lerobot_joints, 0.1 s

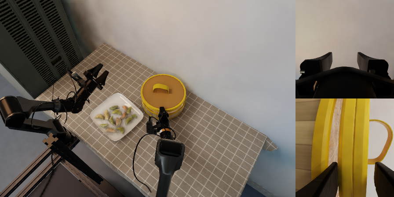R joints 23 126 -46 -17 -65 -86, 417 -38 94, 74 65 -17, 13 11 98, 35. L joints -15 68 -17 -18 -63 -88, 332 262 318, 97 0 24, 23 -15 -96, 54. Camera -40 -284 1061, 42 31 -85, 59 -81 0
{"right_j1.pos": 23.3, "right_j2.pos": 125.7, "right_j3.pos": -45.9, "right_j4.pos": -17.2, "right_j5.pos": -65.3, "right_j6.pos": -85.6, "right_grip.pos": 35, "left_j1.pos": -15.0, "left_j2.pos": 68.2, "left_j3.pos": -17.4, "left_j4.pos": -18.2, "left_j5.pos": -63.1, "left_j6.pos": -88.0, "left_grip.pos": 55}

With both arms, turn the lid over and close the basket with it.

{"right_j1.pos": 21.9, "right_j2.pos": 123.6, "right_j3.pos": -40.2, "right_j4.pos": -18.4, "right_j5.pos": -68.6, "right_j6.pos": -86.3, "right_grip.pos": 34, "left_j1.pos": -15.0, "left_j2.pos": 68.2, "left_j3.pos": -17.4, "left_j4.pos": -18.2, "left_j5.pos": -63.1, "left_j6.pos": -88.0, "left_grip.pos": 55}
